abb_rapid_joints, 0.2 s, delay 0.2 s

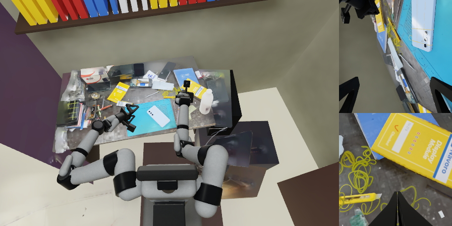R joints -7 -29 9 -84 -25 53 4, 629 -114 53, 66 -10 -74, -14 -99 1, 1. L joints 7 76 -3 -120 -42 -32 -6, 454 206 153, 59 -67 -45, -23 39 -89, 88. Camera -117 -20 1213, 47 2 -88, -1 -100 -2
T_ROB_R: MoveAbsJ [-6.6,-29.0,8.8,-83.6,-24.5,53.0,4.3], vmax, fine, tool0;
T_ROB_R: g_MoveTo 0.9;
T_ROB_L: MoveAbsJ [7.1,75.6,-2.6,-119.6,-41.6,-31.6,-6.0], vmax, fine, tool0;
T_ROB_L: g_MoveTo 88.5;

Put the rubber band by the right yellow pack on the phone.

T_ROB_R: MoveAbsJ [1.5,-22.0,-5.4,-95.8,-24.5,60.2,-4.2], vmax, fine, tool0;
T_ROB_R: g_MoveTo 0.0;
T_ROB_L: g_MoveTo 90.0;
